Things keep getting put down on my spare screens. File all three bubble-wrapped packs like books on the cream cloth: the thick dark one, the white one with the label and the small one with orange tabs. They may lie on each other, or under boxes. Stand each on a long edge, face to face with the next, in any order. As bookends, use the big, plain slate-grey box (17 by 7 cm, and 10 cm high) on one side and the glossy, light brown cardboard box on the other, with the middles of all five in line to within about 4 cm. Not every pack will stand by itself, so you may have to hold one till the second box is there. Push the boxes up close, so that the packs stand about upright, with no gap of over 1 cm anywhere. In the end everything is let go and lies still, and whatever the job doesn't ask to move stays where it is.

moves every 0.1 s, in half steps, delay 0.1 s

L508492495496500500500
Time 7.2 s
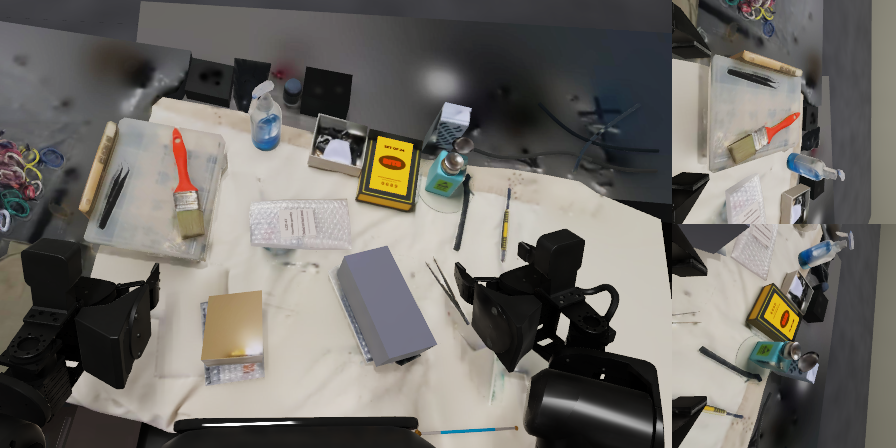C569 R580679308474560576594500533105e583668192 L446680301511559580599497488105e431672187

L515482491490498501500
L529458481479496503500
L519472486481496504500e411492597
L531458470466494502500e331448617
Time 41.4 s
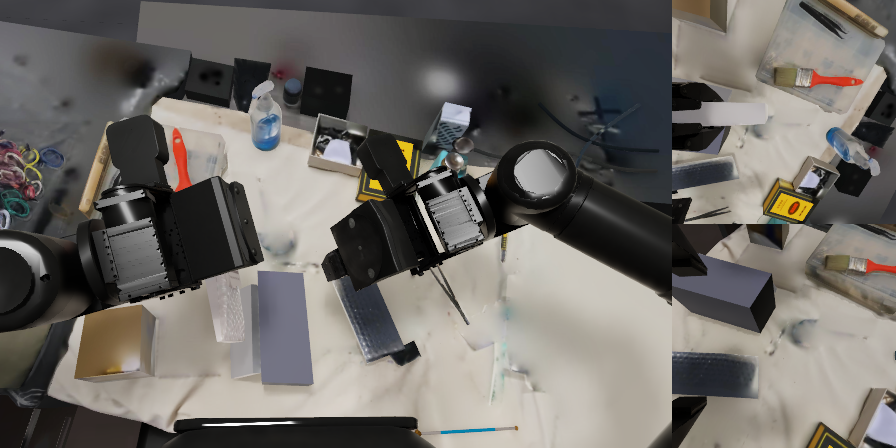C569 R529678296468594495586532539105e616609265 L480659296515594529594477524017e388604257

R554568430506502458500e509528482 L474592438489522528490
R547562438505502463500e506532487 L483608453491516521490
R530544453501502477500 L488608466493508515490e520526517
R519528467500500486500 L491600473493506510490e520522520
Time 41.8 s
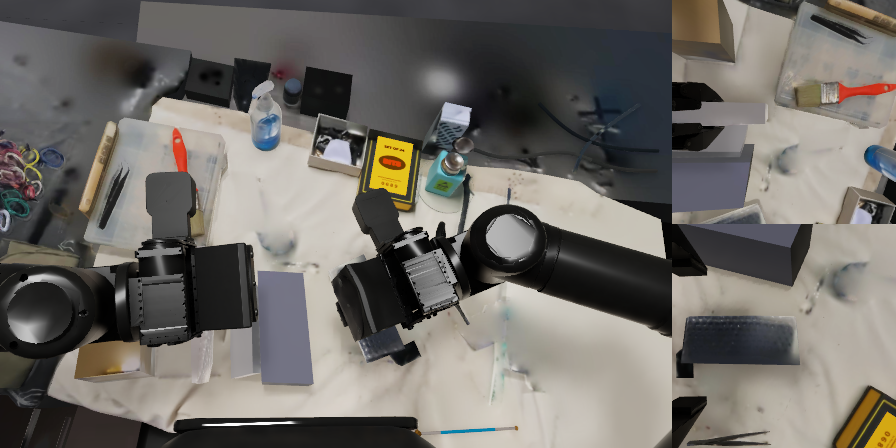C569 R540690285495600500592504538105e618612262 L476677285502597523599496512017e391608260

R510514485500500493500 L500588488496504507490
R503506492 L509582494
L521552497
L527526499
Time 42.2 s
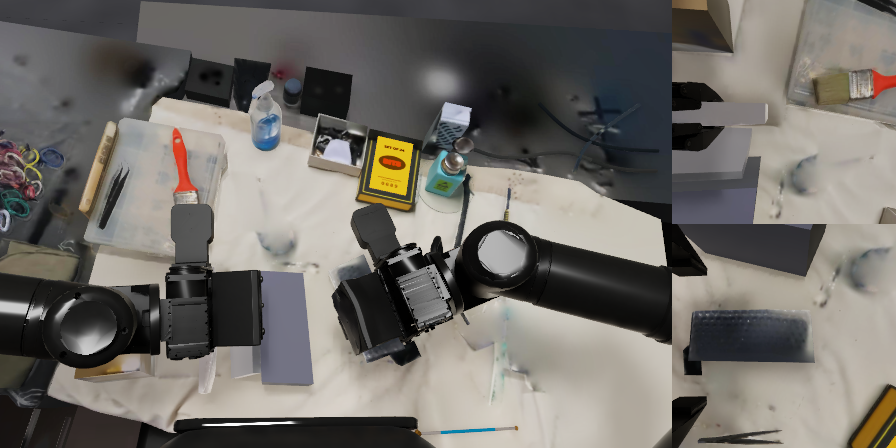C569 R541693282500600501592500538105e618614261 L478693283499598521600499509017e396613264

L528512504e535494530
Re500486504 L521510504e532488528
Re498484506 L508510503
L502508501
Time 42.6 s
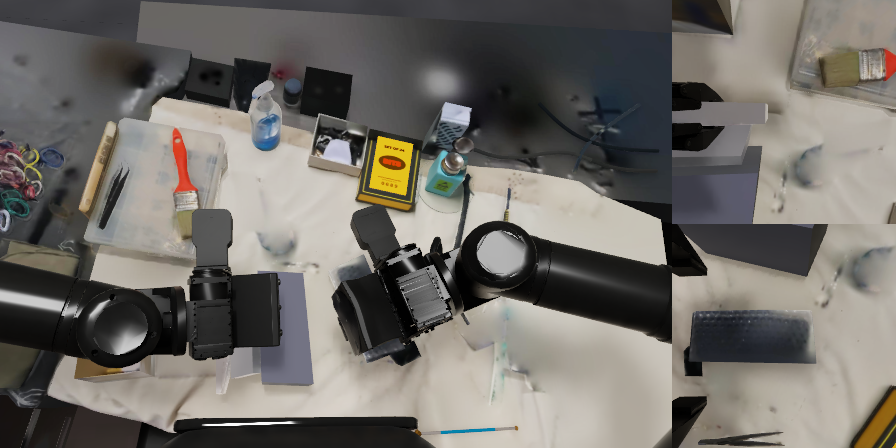C569 R542693282500600500593500538105e618613262 L483696284499598521600499509017e401614269

L500506500
Le506492506
Le504492505
hold
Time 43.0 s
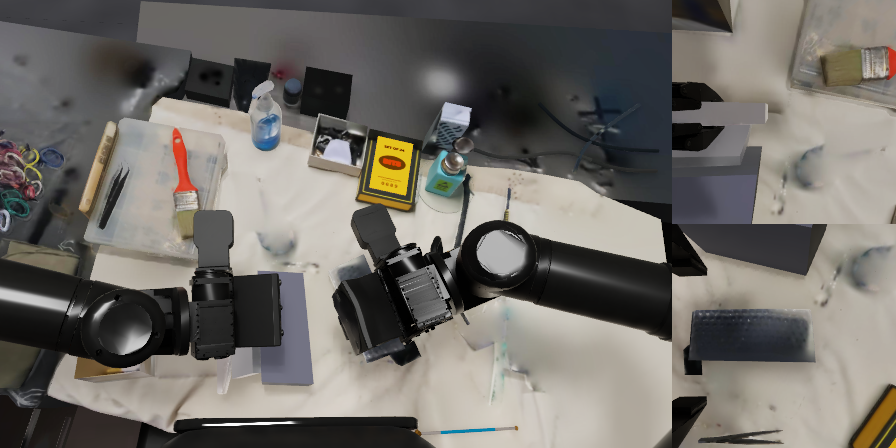C569 R542693282500600500592500538105e618612262 L483697284499598521600499510017e402613269

hold
hold
hold
R500508500 L498498499500500500514
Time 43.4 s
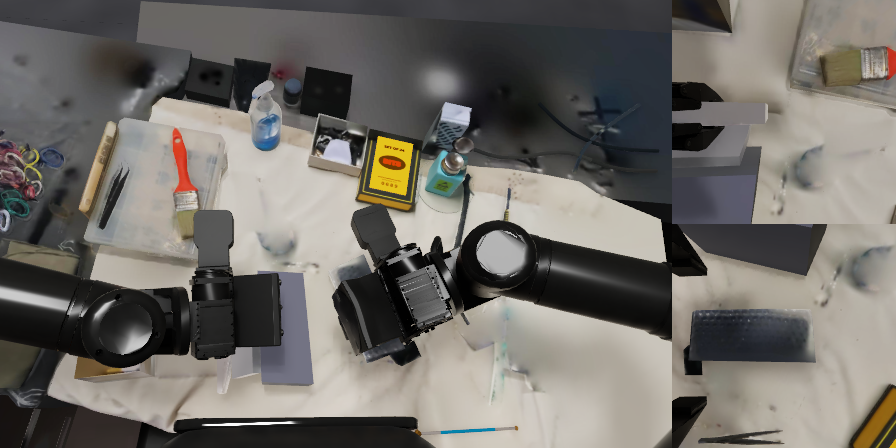C569 R542693282500600500593500538105e618612262 L483697284498598521600500510017e402613270

R501514498 L496498500500500500514
R501532498 L496500500500500500512
R502548497 Le506482506
R503558495 L498490499e506474509
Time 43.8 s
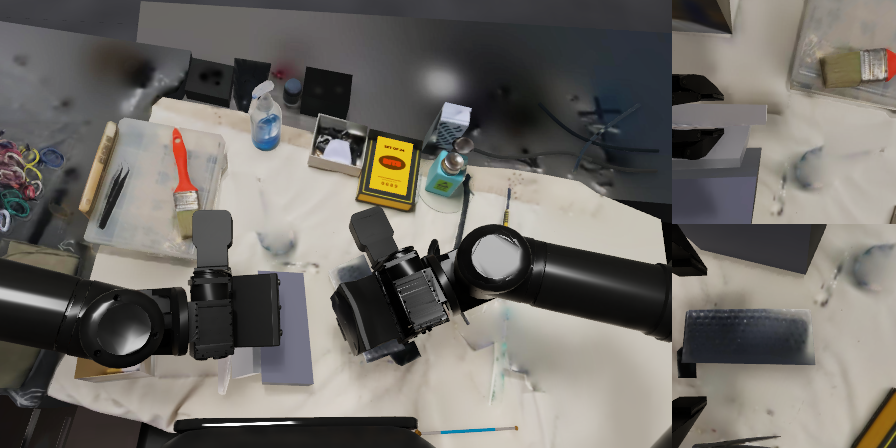C569 R541697282500600501592500538105e617613262 L482697284499598521600499510029e402612269

R506560494 L500476500
R505552496 L500448500
R503544495 L501426503
R502530497 L502402511503498492500
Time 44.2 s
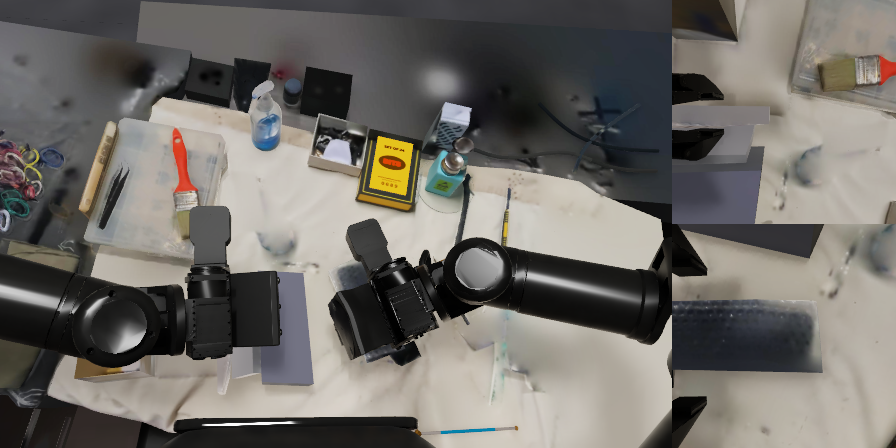C569 R542707281500600500592500538105e616617263 L482690283498598520600500510030e401606269

R502520497 L505390515505496484500
R503510499500502500460 L506396523508492477500e453456458
R502504501500502500460 L508408524508492472500e450472451
R502502501500502500460 L504436519507494478540
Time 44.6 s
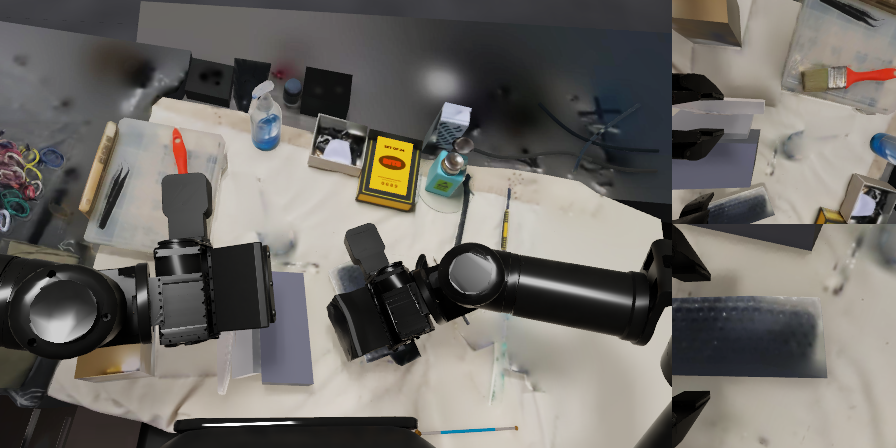C569 R541710281500600500593500538089e615619263 L483671286509597523598488514030e394599264

R502502501501500498460 L501460513504496486540
R504502500501500498460 L502482504502500494533
R503502499500500500460 L501492503501500498514
R503502499500500500460 L500498500500500500505
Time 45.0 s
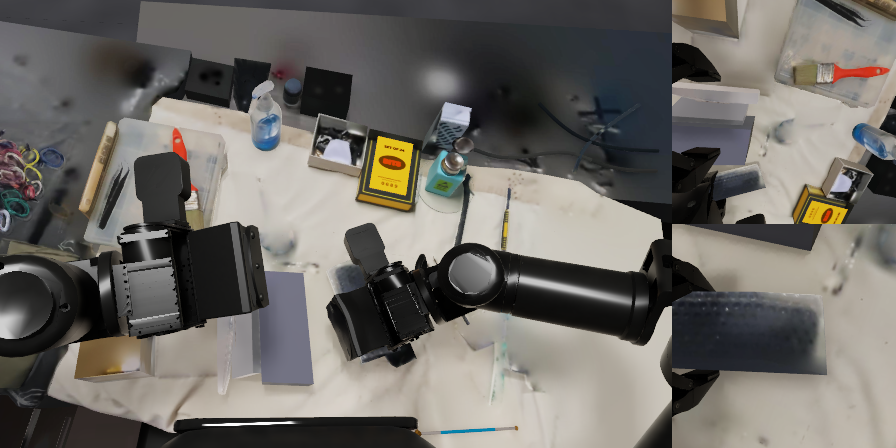C569 R541710281500600500593500538065e615619263 L483664288516595525597479516070e390597259

R503502499500500500460
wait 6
R503488499
R503476499
R498442503498500503490 L505496503500500496492
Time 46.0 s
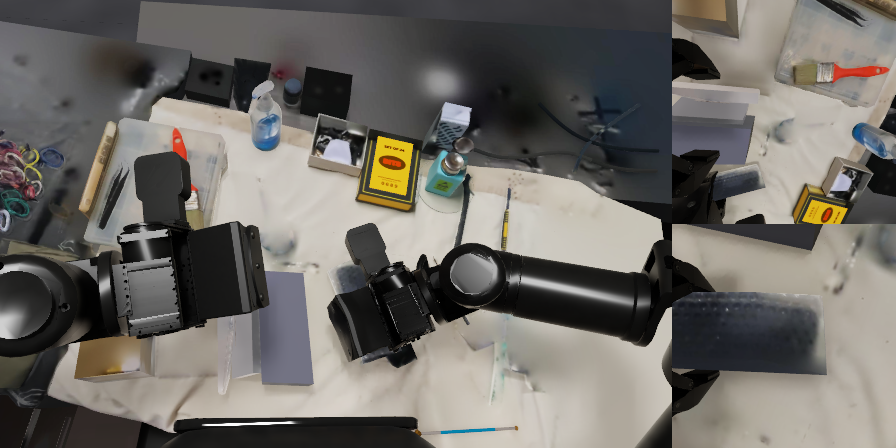C569 R542709281500600500593500537064e615618263 L483664288516595525597479516072e390597259

R490414508497500508460 L508494505500500493492
R476392523497502519460 L520486513497498486494
R463386528495504530460 L527480520496496481500
R452392538491506540460 L538472529496496473500
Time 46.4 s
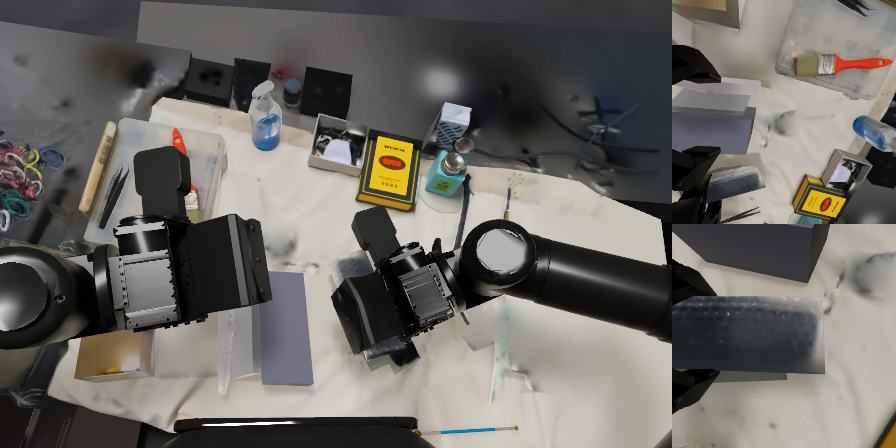C569 R538693281490599494593511536060e618612261 L486662289523594524595473516066e389598258

R448402540488506547490 L545468534495496468500e495534497
R448414543487506546490e503498495 L549462539495496463500e497544498
R450422541487506546490e499508502 L553462539493494462500
R449432534486506543490 L556468539494494465500
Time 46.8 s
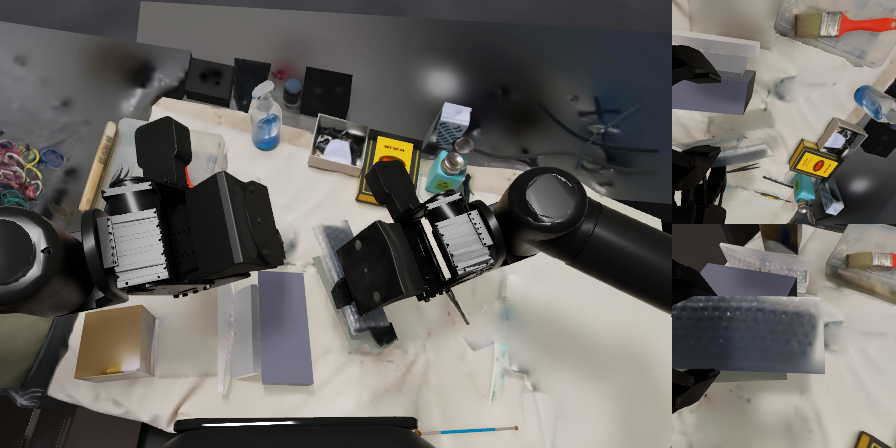C569 R528674287459590486585544530060e620608260 L496654295544587521585452520065e389603258

R454438530487504539490 L560476539494496465500
R467456522492502528490 L553502529496498476500e521556519
R481474514494502517490 L542522523498498489500e527564520
R492488505497502508490 L539536513497498493500
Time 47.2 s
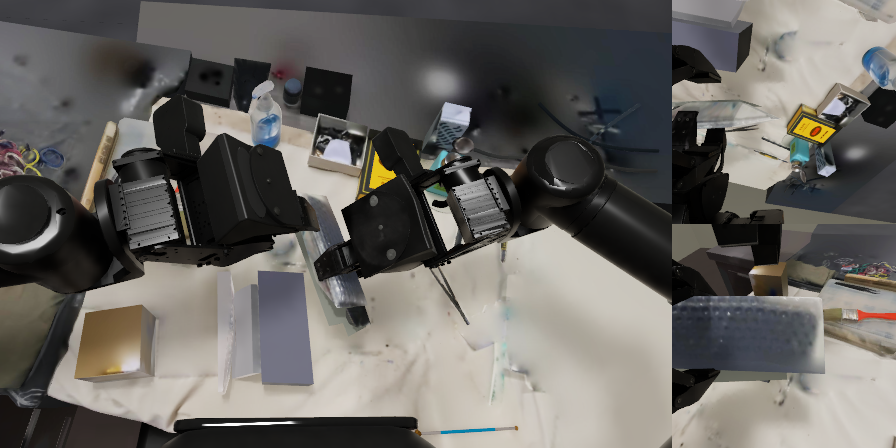C569 R520664292438576480572565524060e619610261 L507652302560578520574437523065e392609261

R496494502 L533538514
R497496501 L525536509
R499496502 L520534506e522542510
R499496502 L513524506e517542504
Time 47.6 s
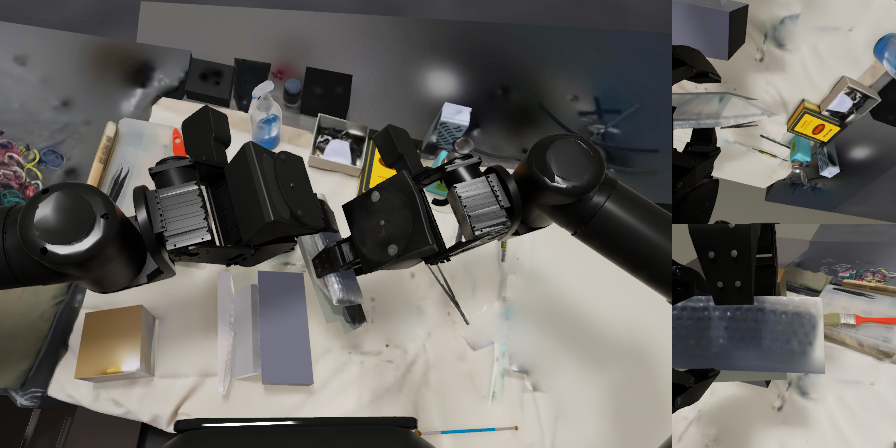C569 R519663293437575480571567523060e619610261 L513658304561576521573435523065e397615264

R498496499 L511514502
L506504502500500500460
L503504502500500500460
L502504501500500500460
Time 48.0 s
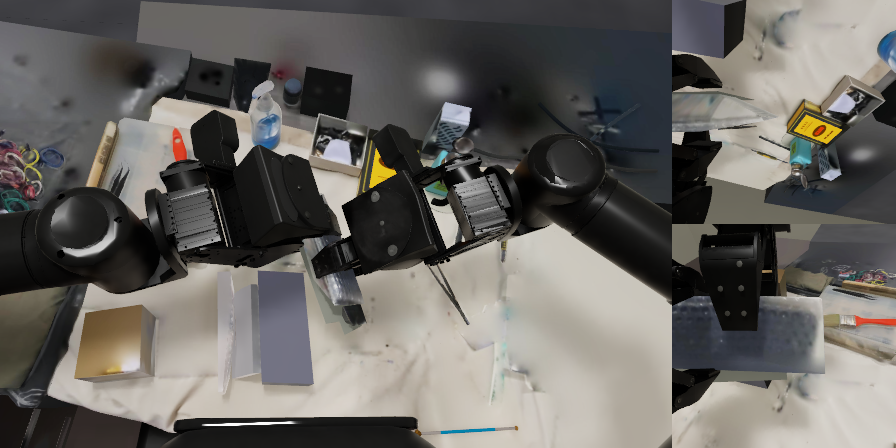C569 R519663292436575480571567523060e619610261 L515660304561576520573435524055e398620265

L502502501500500500463
L502500501500500500473
L502502501500500500475
L503502499500500500475
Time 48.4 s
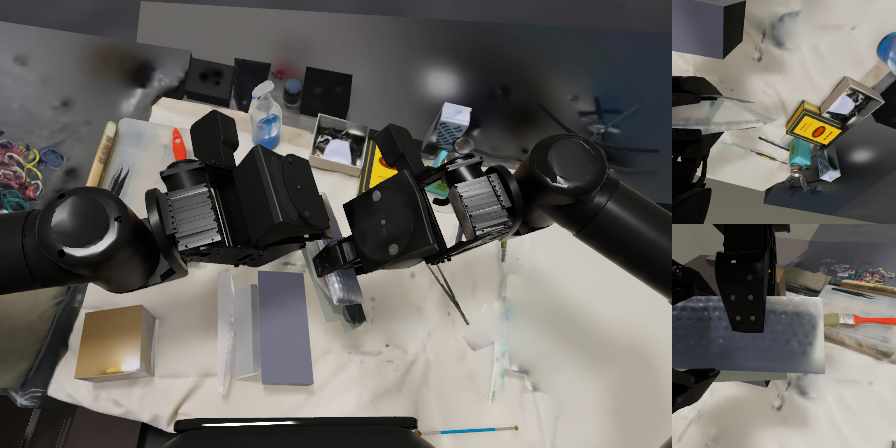C569 R519663293436575481571566523060e619610261 L515660305561577520573436524026e398620265

L503500499500500500475
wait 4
R498498499499498502540
R498498499499498502540
R498500499500500500540
R501502503501500498522
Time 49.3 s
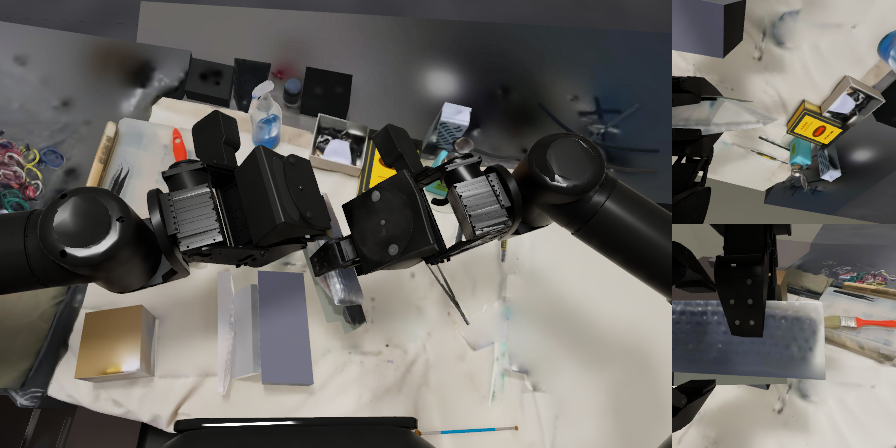C569 R519663292436574480570567523083e618610262 L515660305561577520573436524026e399620265

R502502501500500500508
hold
hold
hold
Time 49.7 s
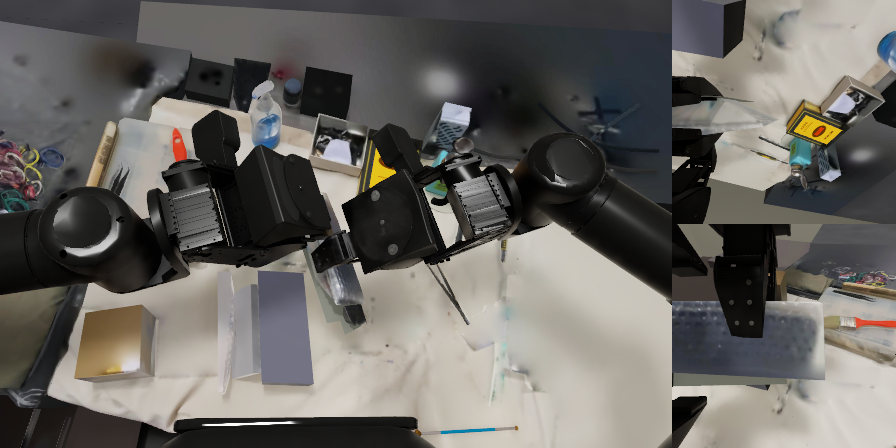C569 R518663292436574480570567523105e619610261 L515660305561577520573436524026e399620265

hold
R509490504
R520478506
R538464511509494501500 L487496494500502504490
R553456513517488504500 L476492489497504508490
R536486504529476507500 L445484474496508521490e482498484
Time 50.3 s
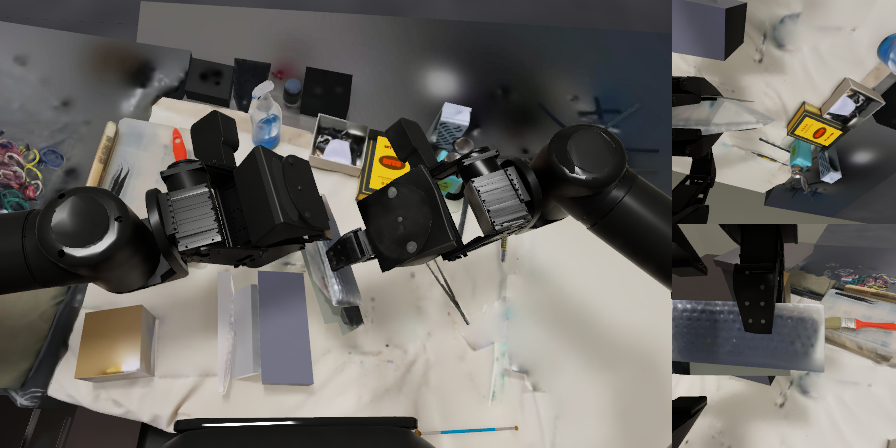C569 R524658293436574479569567528105e620608260 L514660304560578519574437524026e398619264

R513524494538468508500 L422476462494510532490e477494480
R496546476537464509464 L410476451493510536490
R491552473536464511464 L399482449493512541490
R489554469538462511470 L393490445493514543490
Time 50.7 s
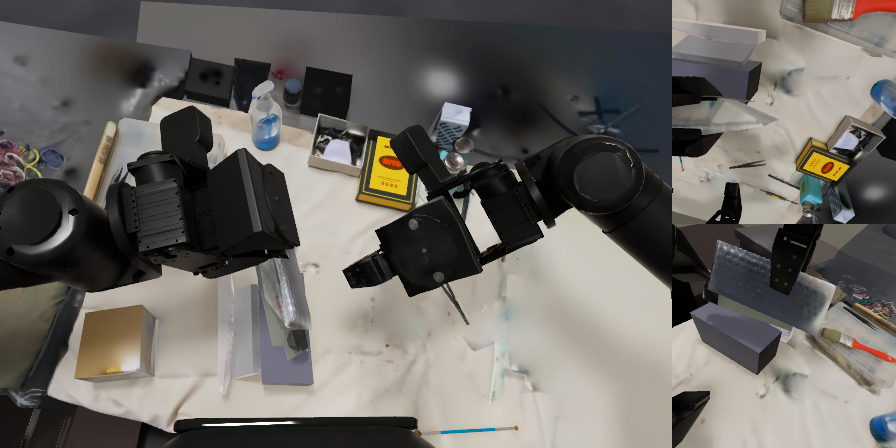C569 R527663292436575485556559559089e622610256 L497658295540591510588459522026e393616261

R488554466538462511489 L392494447493514543490
R490554465537462509500 L395516444493514541490
R490558465537464509500 L399534449493514541490
R489558462536464511500 L430572462493510529490
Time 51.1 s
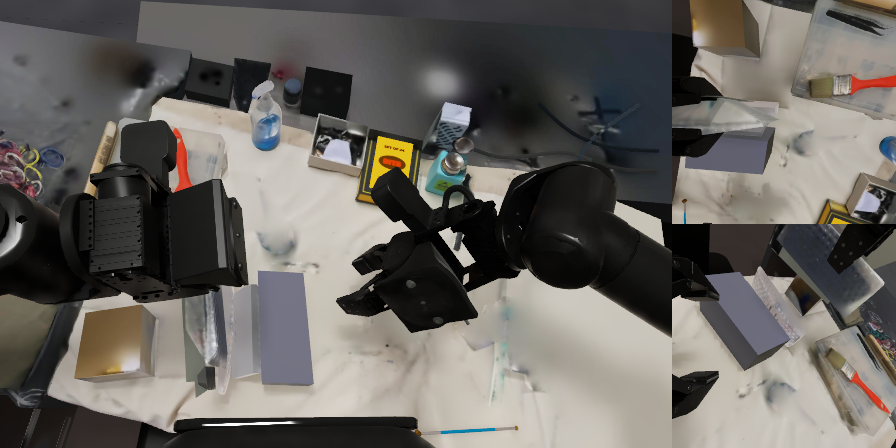C569 R526674289434575490533540586069e625614250 L475659284512599503598488514026e388611255

R489562457534462510500 L456600476495506518490
R491562459532462509500 L480616483495502508490
R491562459532464509500 L492616490e506526502
R486568462528468508500 L500604493e511520509
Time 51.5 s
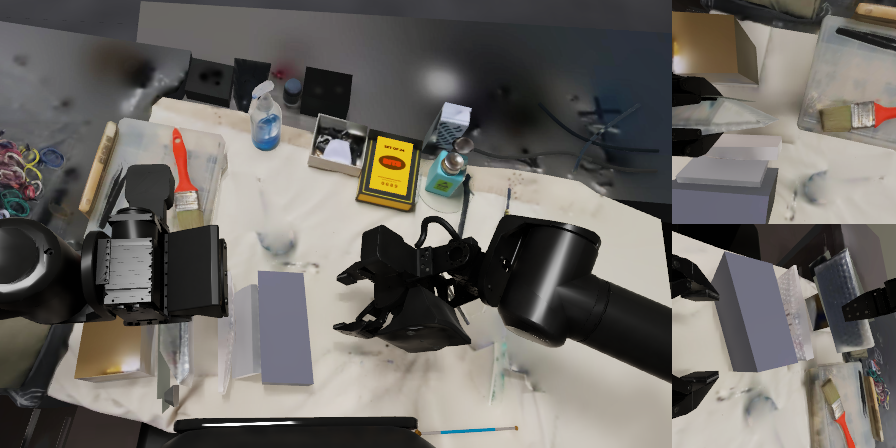C569 R524686284431572494506514599069e627618244 L468679281501600501599499511026e386613253

R482574465523472508500 L500592496
R477570476511484505500e485550497 L514568500
R474562481e482552502 L524550499
R478540490 L532524502
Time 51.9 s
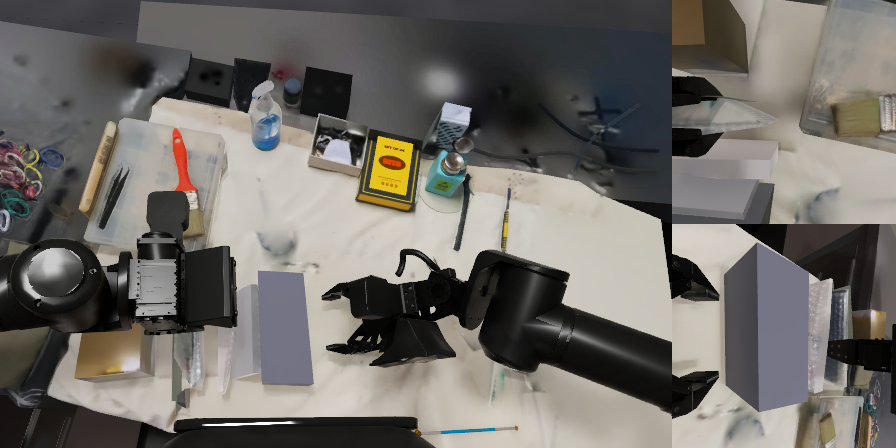C569 R521697280430571494490499599069e627623242 L469694280500600500599500511026e389618255

R485526493 L532512502e529496533
R492512497 L529508502e527488532
R495504497 L523508505
L512510503
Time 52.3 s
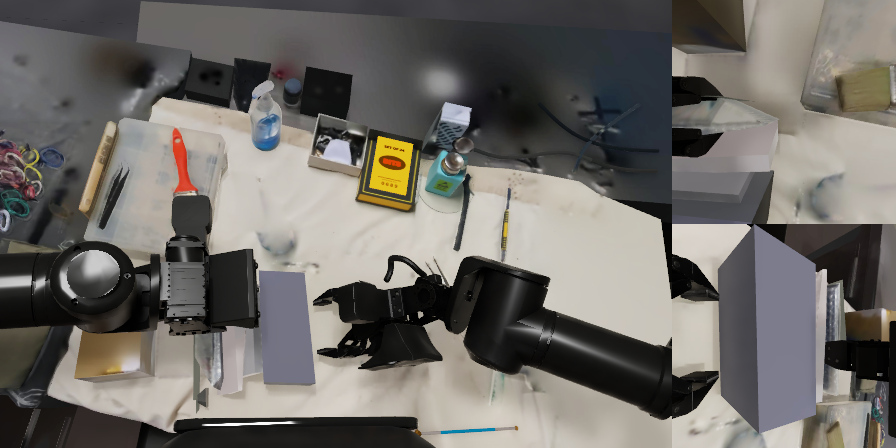C569 R518703279430571493490500599069e624628243 L476698281500600500599500511026e395618261

L504508500
L498506499e503488507
Le503486507
hold
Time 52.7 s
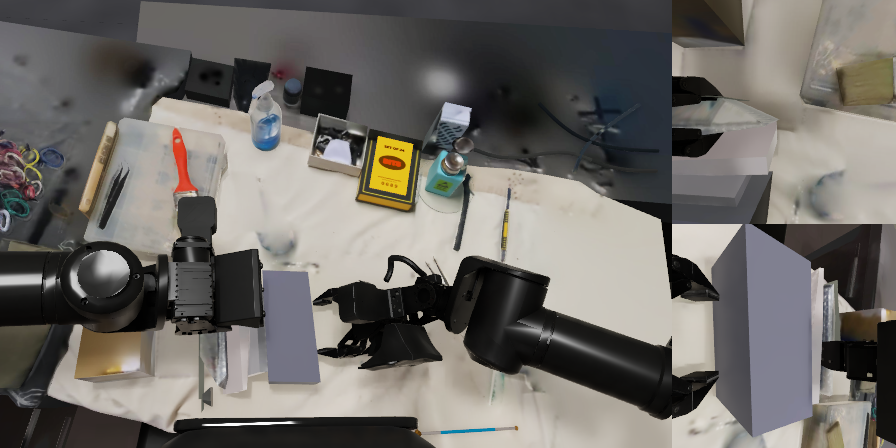C569 R518703279429570493490500599069e624628243 L477699281500600500599500511026e396618263

hold
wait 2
L498500499500500500514
L494500498500500500514
L494500498500500500512
